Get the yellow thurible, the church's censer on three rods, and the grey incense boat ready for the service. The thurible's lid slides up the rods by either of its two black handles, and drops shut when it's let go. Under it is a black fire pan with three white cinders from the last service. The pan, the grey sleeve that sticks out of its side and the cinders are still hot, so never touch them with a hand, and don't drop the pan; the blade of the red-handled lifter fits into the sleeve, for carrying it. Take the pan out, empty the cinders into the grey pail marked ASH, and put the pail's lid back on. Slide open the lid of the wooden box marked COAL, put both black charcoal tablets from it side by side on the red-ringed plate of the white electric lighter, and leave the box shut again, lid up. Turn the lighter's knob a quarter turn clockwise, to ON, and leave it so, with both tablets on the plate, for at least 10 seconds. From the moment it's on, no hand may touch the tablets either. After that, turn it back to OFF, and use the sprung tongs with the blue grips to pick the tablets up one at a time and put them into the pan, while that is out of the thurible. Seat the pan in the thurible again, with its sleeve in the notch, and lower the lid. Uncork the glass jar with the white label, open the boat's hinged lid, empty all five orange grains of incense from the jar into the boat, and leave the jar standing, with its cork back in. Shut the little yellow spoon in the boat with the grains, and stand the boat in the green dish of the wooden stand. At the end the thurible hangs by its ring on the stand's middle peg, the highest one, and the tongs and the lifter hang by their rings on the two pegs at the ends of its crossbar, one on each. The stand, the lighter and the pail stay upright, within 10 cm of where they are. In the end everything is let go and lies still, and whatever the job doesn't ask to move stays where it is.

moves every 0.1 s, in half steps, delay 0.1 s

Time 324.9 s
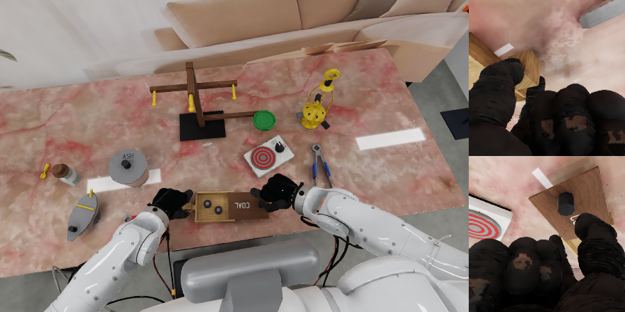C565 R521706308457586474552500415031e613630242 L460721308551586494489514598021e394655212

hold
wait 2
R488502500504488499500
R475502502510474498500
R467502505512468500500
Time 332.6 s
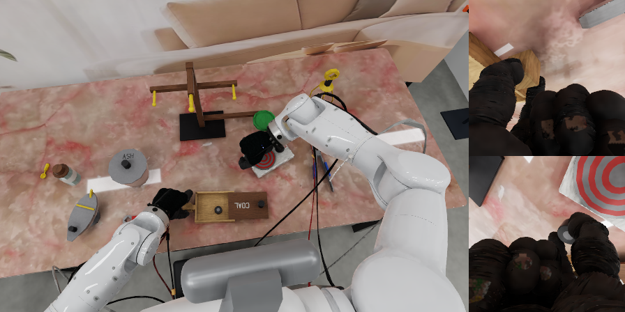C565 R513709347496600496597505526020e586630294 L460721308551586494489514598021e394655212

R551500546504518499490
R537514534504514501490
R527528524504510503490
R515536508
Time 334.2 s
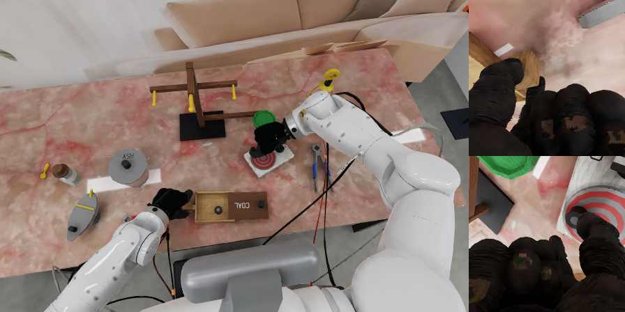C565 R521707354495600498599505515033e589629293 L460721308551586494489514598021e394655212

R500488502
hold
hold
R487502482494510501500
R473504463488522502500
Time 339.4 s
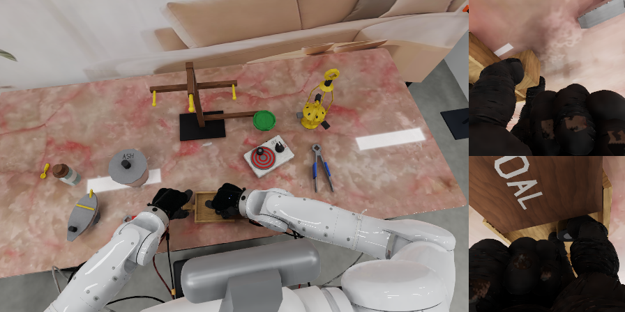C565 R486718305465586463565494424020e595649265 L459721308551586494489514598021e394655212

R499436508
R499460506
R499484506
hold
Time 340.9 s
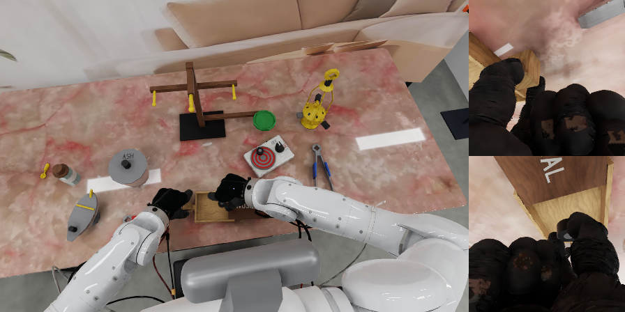C565 R493711312466586462568495427020e600643267 L459721308551586494489514598021e394655212

R558498558502494498490
R537500538
R537498538500498498490
R544496541500494500490
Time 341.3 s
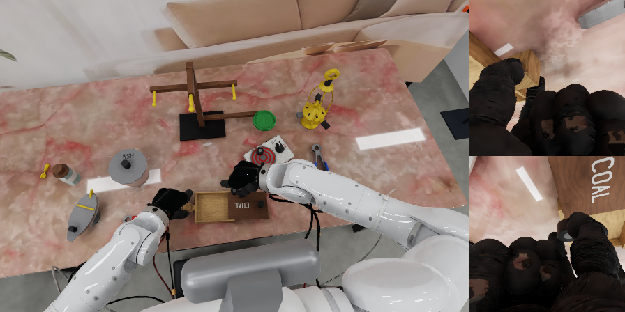C565 R500711319467586461570494429020e602639268 L459721308551586494489514598021e394655212

R558498560502496498490
R536500540
R536498540500498500490
R544496543500494500490
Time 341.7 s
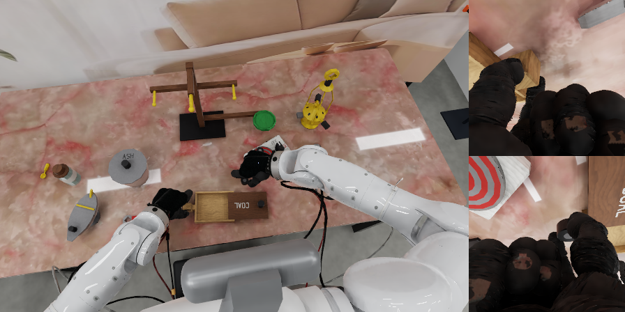C565 R508710327468586460573495432020e603636270 L459721308551586494489514598021e394655212

R558496558502496498490
R535498538
R537500538500498498490
R544498543500494500490
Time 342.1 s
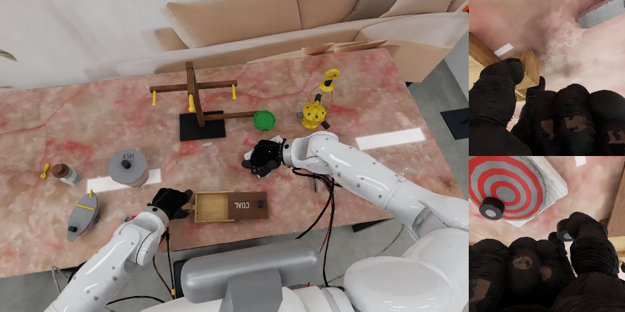C565 R517710335470586459575494434020e603635273 L459721308551586494489514598021e394655212

R554496557502496500490
R543510547500496500490
R533526537
R515534519
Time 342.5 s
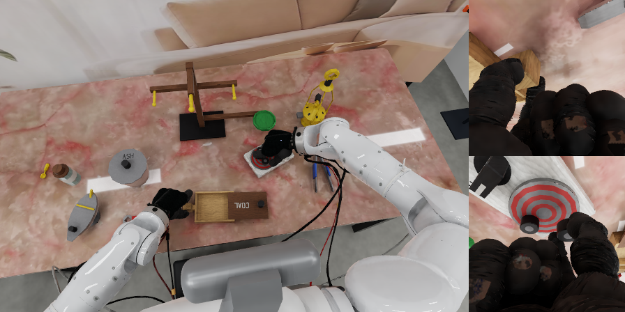C565 R526711345471586459577495436020e601635276 L459721308551586494489514598021e394655212

R504538503
R497524495
R499512494
R499504496500498500518
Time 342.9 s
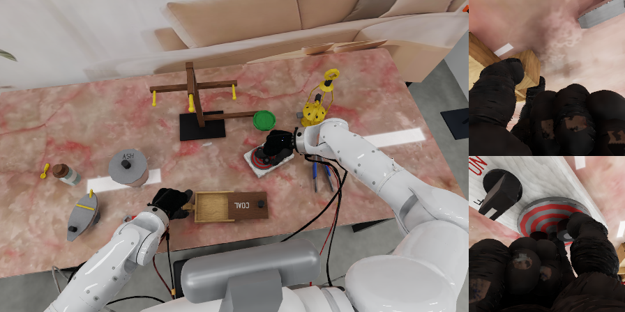C565 R527715346471586459577495436020e598637277 L459721308551586494489514598021e394655212

R499504496500498500518
R499504496500500500514
R501504496
R501482494
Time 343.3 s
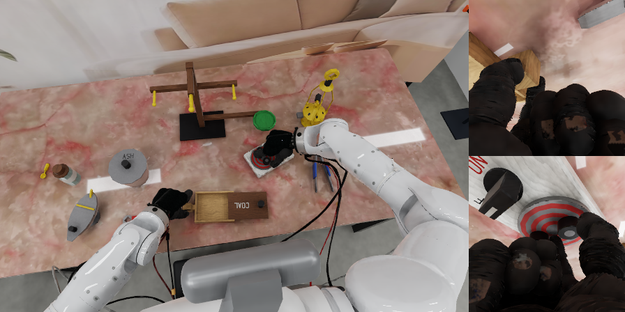C565 R527715346471587459577495436033e599636277 L459721308551586494489514598021e394655212

R501462496
R500452500e520470503
R500452500e518468503
R504474499
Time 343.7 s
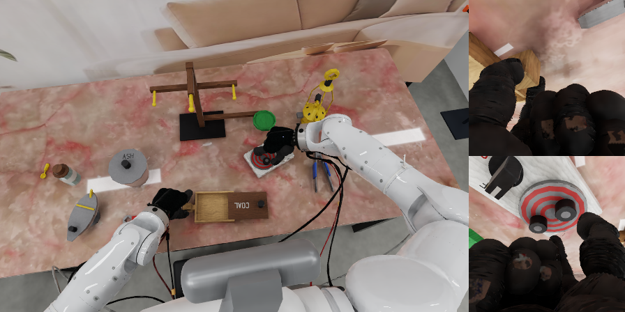C565 R526707345471586459577495436033e601633277 L459721308551586494489514598021e394655212

R502494498
R501504496
R501502496
R500502498
hold
R500504498
R499504496
R499504496
R499504496
R499504496
R499504496
R499504496
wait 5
R497500479500504500500
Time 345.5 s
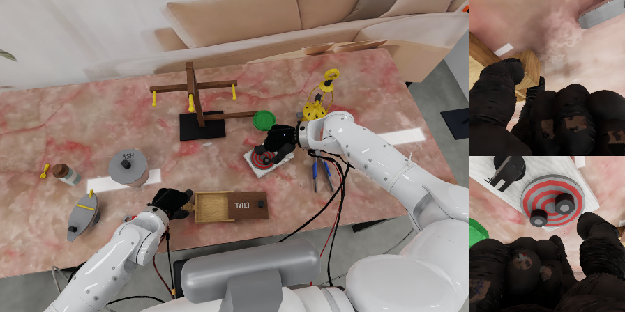C565 R527706345471587459577495436033e603631275 L459721308551586494489514598021e394655212

R494502459500510500500
R492504436500514500500
R491504426500516502500
R494502436500512502500
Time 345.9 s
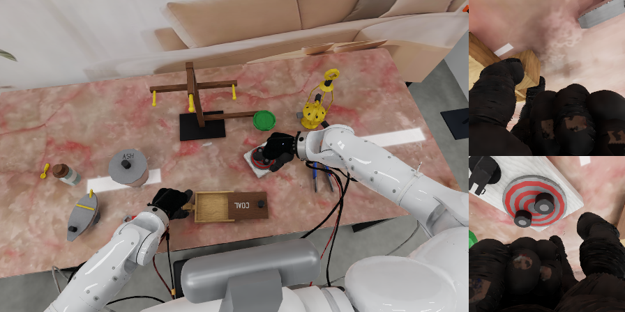C565 R524706335466587463570497428033e608628270 L459721308551586494489514598021e394655212

R494504436500514500500
R491502430500516502500
R491504428498512502500
R493504438498512500500
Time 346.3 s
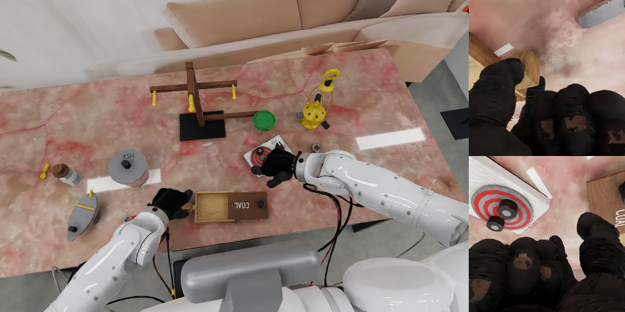C565 R522706323462587468562498421033e613623263 L459721308551586494489514598021e394655212

R494502446500512502500
R493502452500508502500
R496504461500506500500
R496502471
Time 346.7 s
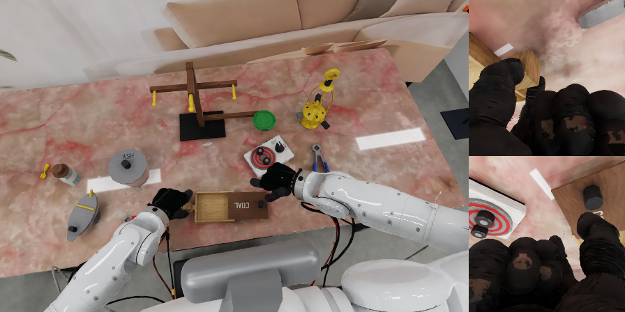C565 R521707314459587472556499417033e615620260 L459721308551586494489514598021e394655212

R498502475498504500500
R499502482500506500500
R499502484
R499502484500502500500
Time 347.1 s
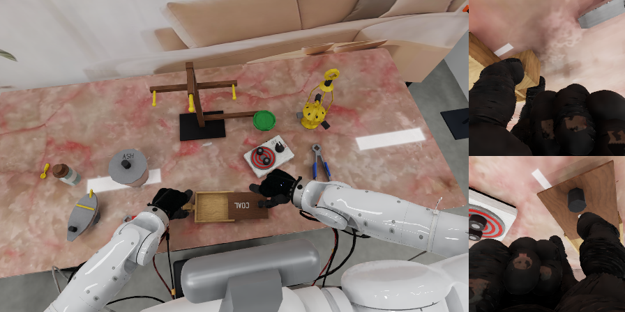C565 R520707311458587473553499415033e616619259 L459721308551586494489514598021e394655212

R500500486500504500500
R499500484
R500500488
R501500494
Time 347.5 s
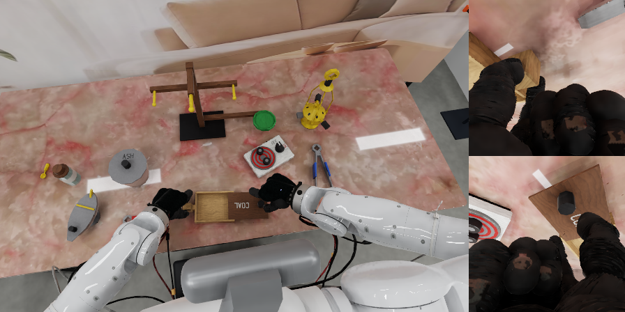C565 R520707308458587473552499415033e616619258 L459721308551586494489514598021e394655212

hold
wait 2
R500518498500504500500
R499534496
R499542492500504500500
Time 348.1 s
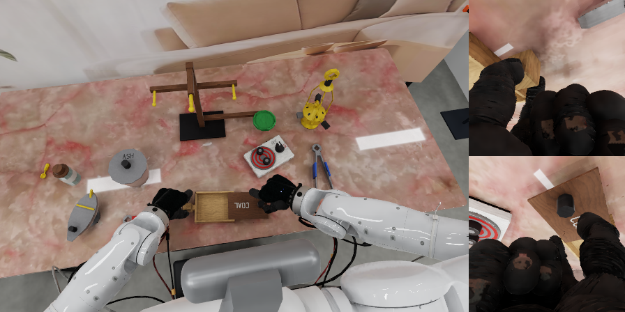C565 R520710308457587475551500414033e615620258 L459721308551586494489514598021e394655212

R499538496
R499534496
R500530498
R500516500500502500465
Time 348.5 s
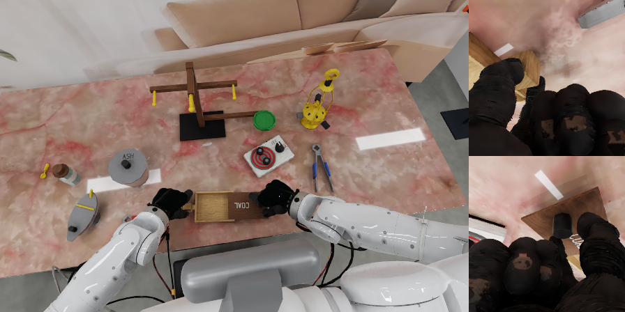C565 R520717307457587476549500413033e614624258 L459721308551586494489514598021e394655212

R498506500498502500465
R500502500498500500486
R502502500500500500486
R502502500500500500486
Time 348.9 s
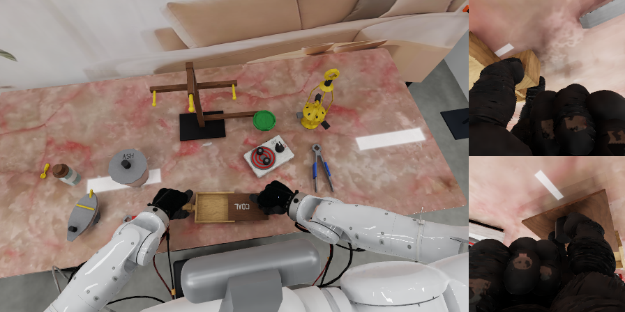C565 R520717307456587476549500413016e613626258 L460721308551586494489514598020e394655212

R478502501
R455502501
R437502500
R431502499
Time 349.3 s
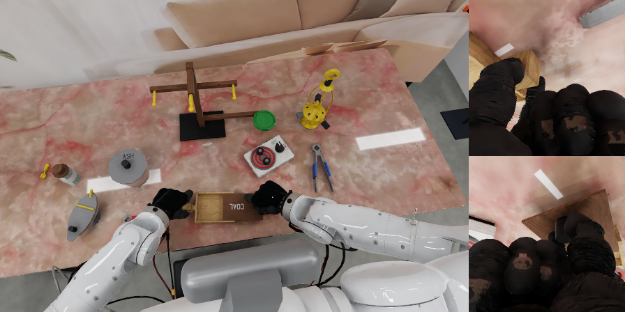C565 R512717307457587476549500413016e610631259 L460721308551586494489514598020e394655212

R429502501
R429502501
R439502501
R449502500
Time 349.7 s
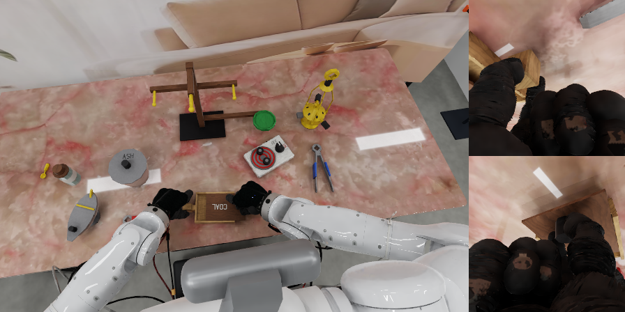C565 R499717307457587476549500413016e604640261 L460721308551586494489514598020e394655212

R460502500
R465502501
R482502501
R494502501
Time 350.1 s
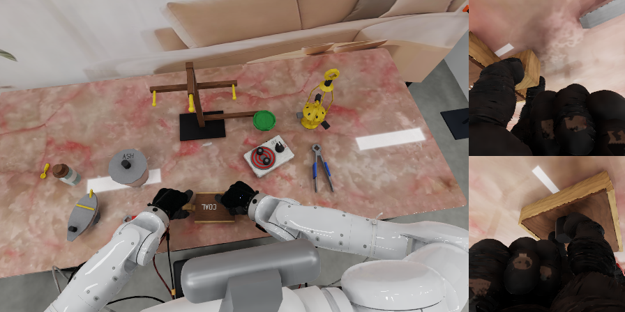C565 R493717307457587476549500413016e600644263 L459721308551586494489514598020e394655212

R498502500500500500520 L500500500500500500525
R498500500500500500520 L500500500500500500525
R498500500498500500513 L500500500500502500518
L503492505
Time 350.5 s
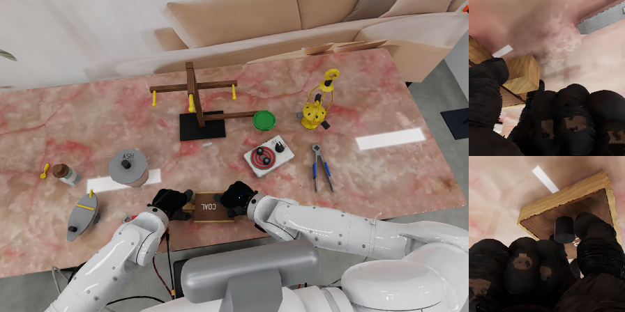C565 R492717307457587475549500413031e600644263 L459722307550586493489515598040e394655212

R498476502 L503468505
R498452502 L503444507
R499440506 L502432510
R499440508 L503434509
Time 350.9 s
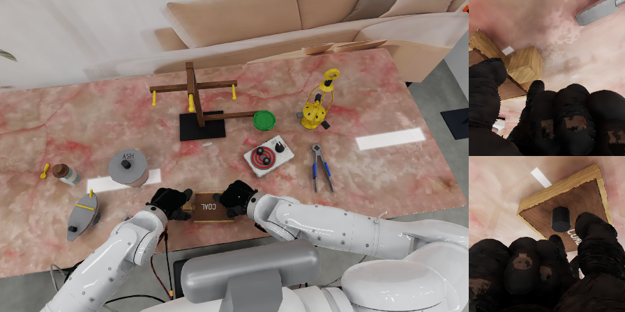C565 R492710306457587475549499413031e601643263 L459715307550586492489516598040e392654212

R499464506 L503456509
R499486506e503500492 L503478509
R501498504e501504492 L503488507
L503488509
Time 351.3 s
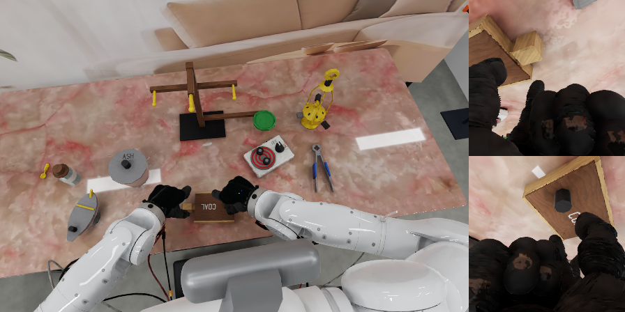C565 R492706307457587475549499413031e602641263 L459711307550586492489515598040e391652212

L503488509
L503490509
L503490507
L503490507
L503490507
L503490507
L503490507
L503490507
L501494504
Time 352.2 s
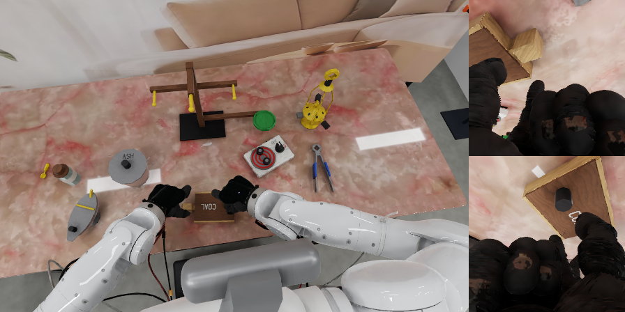C565 R492706307457587475549499413031e603641263 L459710307550586493489515598040e391652213

L501496504
L502496502
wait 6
R516502515510488498500 L477490515502496502500
R530502527519476493500 L457480530501492506500
R539504534520476489500 L443476540502490510500
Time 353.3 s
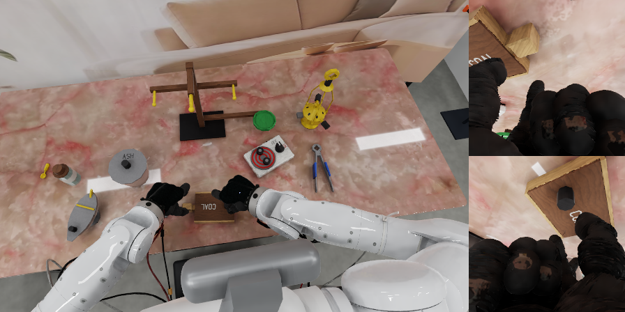C565 R495706310462590478559505419031e604639264 L454707311548587495486513598040e390651214

R534502530516480490500 L443472542504490511500
R530502527515482492500 L441474539502488510500
R520502517511490496500 L462482524501492506500
R520504517509490495500 L464482525501494506500
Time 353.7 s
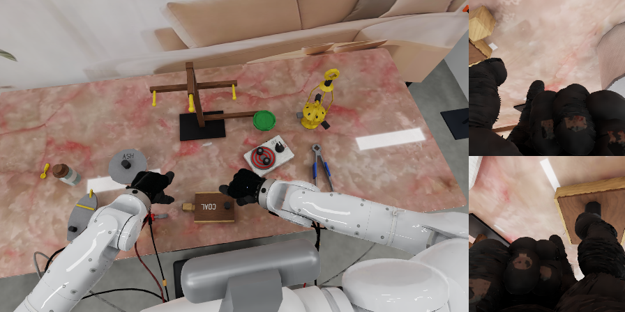C565 R500706314467593482567509426031e606635265 L446703317544590500479511597040e388650216

R521502519513482494500 L451480531500492510500
R528502527515482492500 L439474541504490511500
R520502517509490495500 L460484526503492507500
R520504515509490495500 L460486524501492508500
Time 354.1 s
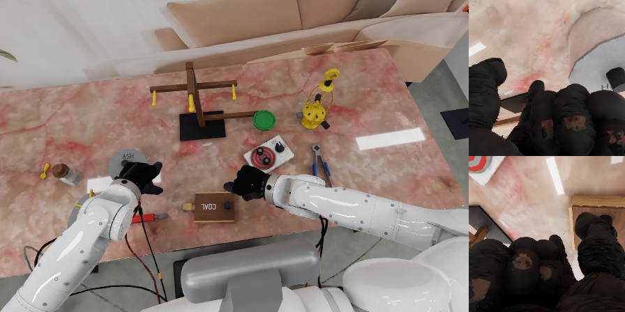C565 R504706318473595487575513436031e608632266 L436699324538592503473508596040e386649219

R523502520513482494500 L448482532500492510500
R529504525515480492500 L437474543502490510500
R519502519511490496500 L458484526501492506500
R520502517509490495500 L460484524501492506500
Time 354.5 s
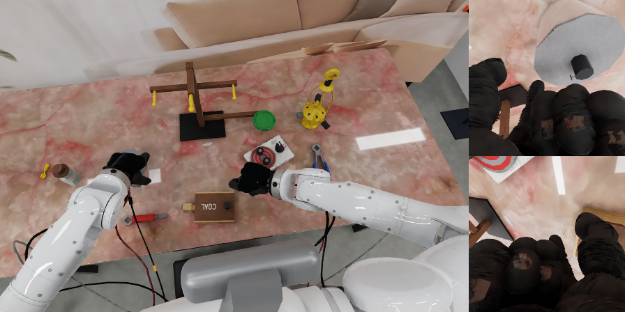C565 R507707322477597492582515444031e608630267 L428695329533594506468505595040e385648222

R523502520513482494500 L449482530500490510500
R530502527515482492500 L437474541502490512500
R520502515509490495500 L461484526503494507500
R523502520511486494500 L464486523503494507500
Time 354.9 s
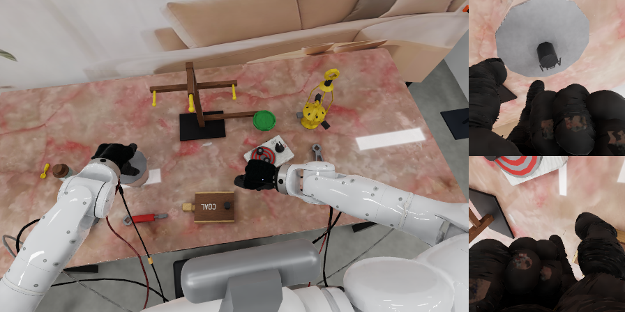C565 R511707325481598498588516455031e609628267 L419691335528596509463502593040e384647226

R532504527520474491500 L458484526501492508500
R542504541522472489500 L467488519499494506500
R544504539522472489500 L489494508
R542502541524472490500
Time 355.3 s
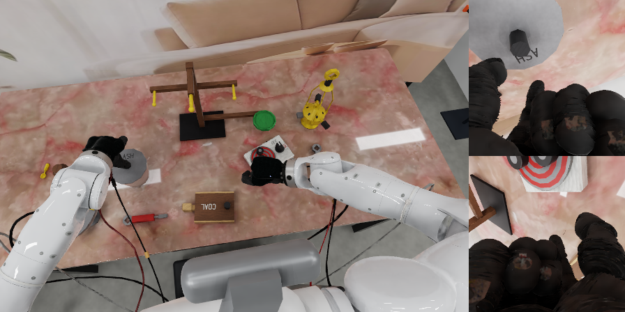C565 R519707332487599511597515480031e609626269 L414688339524597510459500591040e384646228

R543502539522472489500
R541502539522472491500 L498504498
R541502539522472491500 L498504498
R541502539522472489496 L498504498
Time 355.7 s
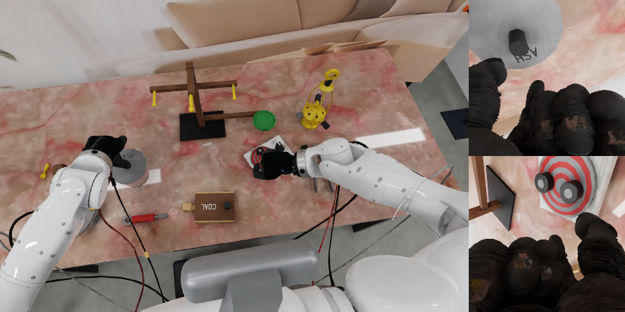C565 R526708338490597523599510501031e609625271 L414688339524597510459500591040e384646228

R541500539522474489500
R539500538522472491500
R539502538522472491500
R524502526513486494500
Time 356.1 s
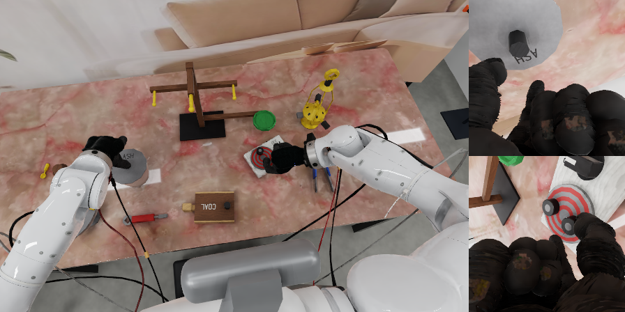C565 R534708346490593537597501523029e608624274 L414689339524597510459501591040e384646228

R519500521511488496500
R521502519515480494500
R525502522513482494500
R514500512507490495500
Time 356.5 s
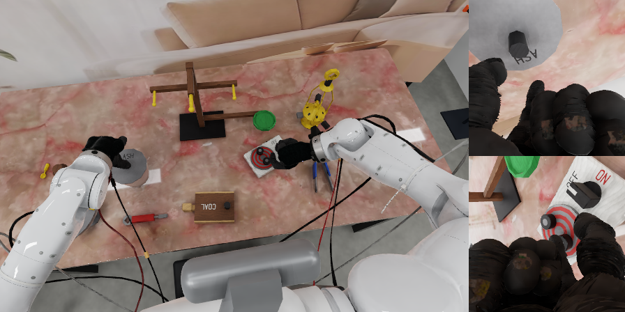C565 R538708350489589543594495534029e606624276 L413689338524597510459501591040e384646228

R510500512507492497500
R511502510507490497500
R513502510507492497500
R511500510507492497500
